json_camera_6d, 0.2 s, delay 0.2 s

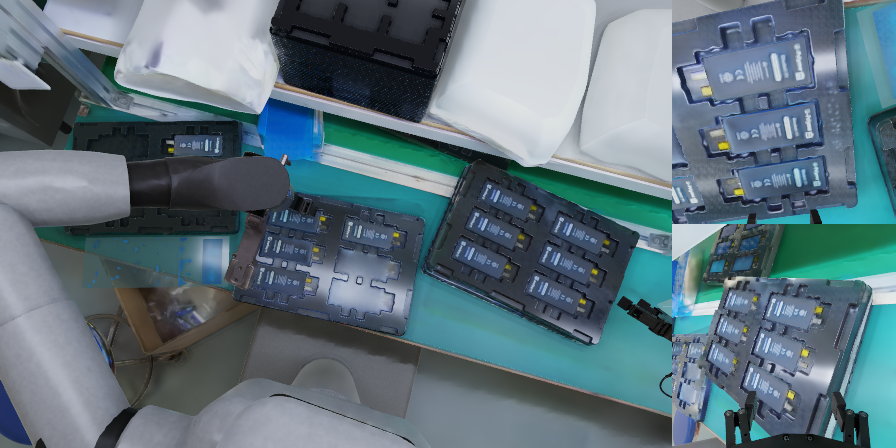R 515 141 865, -49 -49 72, 77 15 62, 71. L -79 -37 952, 12 8 99, -93 -35 14, 53. Camera 998, 0 -19 -98
{"right": {"position": [0.515, 0.141, 0.865], "rotation": [0.420, -0.855, -0.303, 0.766, 0.155, 0.624], "gripper": 0.071}, "left": {"position": [-0.079, -0.037, 0.952], "rotation": [-0.355, 0.934, -0.032, -0.927, -0.347, 0.140], "gripper": 0.053}}

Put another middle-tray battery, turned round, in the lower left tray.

{"right": {"position": [0.515, 0.140, 0.865], "rotation": [0.420, -0.855, -0.303, 0.766, 0.155, 0.624], "gripper": 0.071}, "left": {"position": [0.018, -0.005, 0.954], "rotation": [-0.900, 0.362, 0.244, -0.293, -0.915, 0.277], "gripper": 0.053}}
